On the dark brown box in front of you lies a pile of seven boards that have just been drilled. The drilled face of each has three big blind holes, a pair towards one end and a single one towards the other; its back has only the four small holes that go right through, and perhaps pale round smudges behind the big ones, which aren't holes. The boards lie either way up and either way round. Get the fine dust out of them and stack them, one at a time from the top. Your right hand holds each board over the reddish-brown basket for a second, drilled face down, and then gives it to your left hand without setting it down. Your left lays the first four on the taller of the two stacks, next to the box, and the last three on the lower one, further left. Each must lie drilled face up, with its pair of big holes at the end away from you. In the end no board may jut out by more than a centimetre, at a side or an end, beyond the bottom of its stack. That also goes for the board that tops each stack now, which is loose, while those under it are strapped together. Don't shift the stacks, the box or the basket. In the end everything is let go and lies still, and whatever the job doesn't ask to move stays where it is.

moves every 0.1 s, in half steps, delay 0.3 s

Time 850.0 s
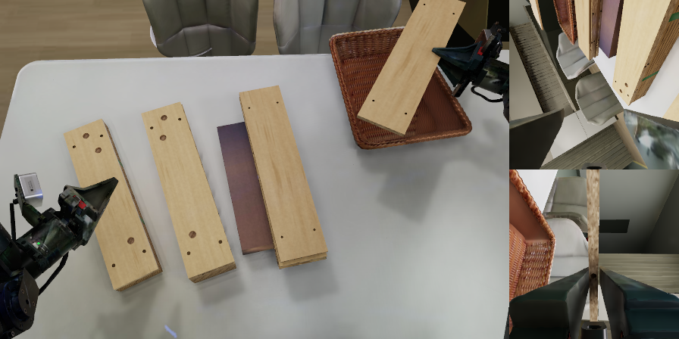C567 R591654378416507554496400505008 L442645302549538578452587488066

hold
hold
hold
hold
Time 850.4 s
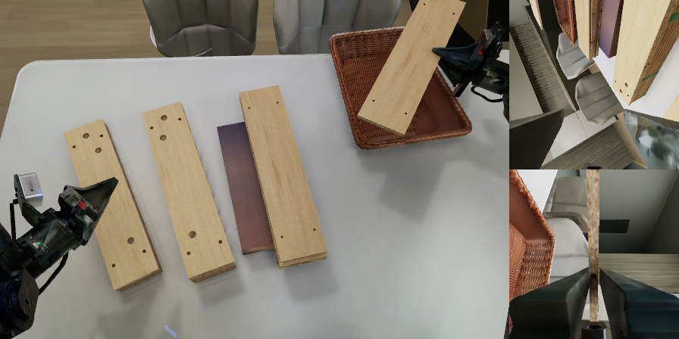C567 R591654378416507554495400505008 L442645302549538578452587488066

hold
hold
R473496487494506495492
R446492474487512491492
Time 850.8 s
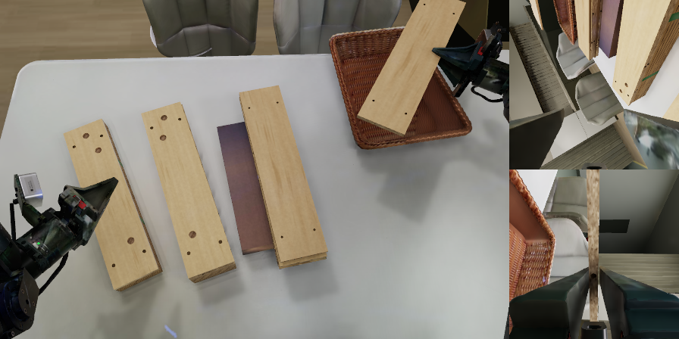C567 R591654378416507554495400505008 L442645302549538578452587488066

R429478472490516485492
R447474488500510484492
R455482487498512486492
R450490479490516485492
